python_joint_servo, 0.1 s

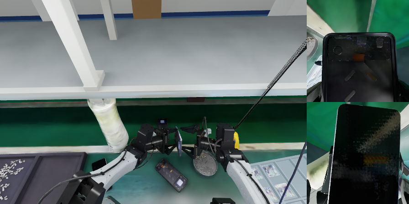R joints -1 61 39 -15 -59 85, 273 -91 227, 43 85 -31, -54 -3 -84, 97. L joints -31 80 40 18 33 -111, 294 -57 196, 38 -87 -31, 61 -2 79, 79. Camera -54 38 839, 68 1 -74, 0 -100 -2
right.servo_j([-0.026, 1.062, 0.684, -0.259, -1.033, 1.490])
right.gripper.move(0.097)
left.servo_j([-0.544, 1.394, 0.703, 0.311, 0.583, -1.936])
left.gripper.move(0.079)

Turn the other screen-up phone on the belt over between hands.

right.servo_j([-0.135, 1.036, 0.747, -0.599, -1.122, 1.176])
right.gripper.move(0.098)
left.servo_j([-0.522, 1.413, 0.733, 0.210, 0.559, -1.790])
left.gripper.move(0.064)
